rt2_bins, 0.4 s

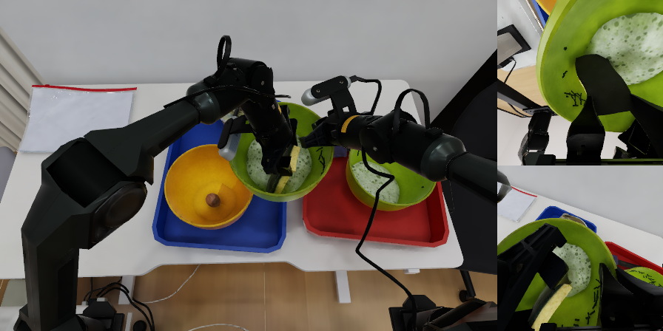R 382 -136 281, 58 23 -78, 40 -92 2, 6. L 314 -68 271, -12 -39 -91, 97 -24 -3, 55. Camera 7 17 849, 45 -1 -89, -1 -100 0

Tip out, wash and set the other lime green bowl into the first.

0 128 128 128 128 128 128 255 119 142 177 109 122 134 209
